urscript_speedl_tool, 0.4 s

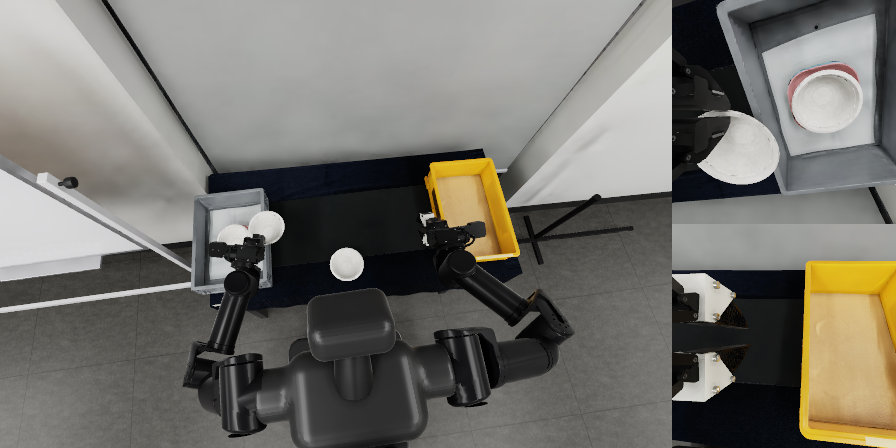R 294 1285 473, -6 88 46, 13 47 -87, 26. L -292 1287 405, 4 90 44, 8 -44 90, 8. Camera 1477, -2 94 35, 100 2 0

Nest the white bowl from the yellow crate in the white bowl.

speedl(in_tool([0.000, 0.000, 0.000, 0.00, 0.00, 0.00]), a=5) # right
rq_move(175) # right
speedl(in_tool([0.136, -0.021, -0.002, -0.02, 0.10, -0.21]), a=5) # left
rq_move(238) # left
